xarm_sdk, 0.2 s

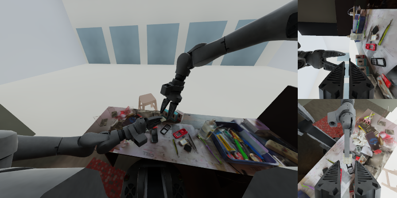R 302 -75 212, -15 27 -95, 86 51 1, 59. L 281 -42 192, 50 -86 -6, -4 5 -100, 16. Base. Camera -119 24 608, 84 1 -54, 0 -100 -2
right.set_servo_cartesian([302.0, -75.4, 211.6, 179.5, -17.9, 120.5])
right.set_gripper_position(420)
left.set_servo_cartesian([280.7, -42.4, 191.5, -93.6, -0.5, -149.6])
left.set_gripper_position(114)
base.move(0.0, 0.0, 0.0)

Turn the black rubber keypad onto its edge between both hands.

right.set_servo_cartesian([301.7, -75.8, 211.4, 179.5, -17.9, 120.5])
right.set_gripper_position(426)
left.set_servo_cartesian([280.3, -42.9, 190.9, -93.6, -0.5, -149.6])
left.set_gripper_position(112)
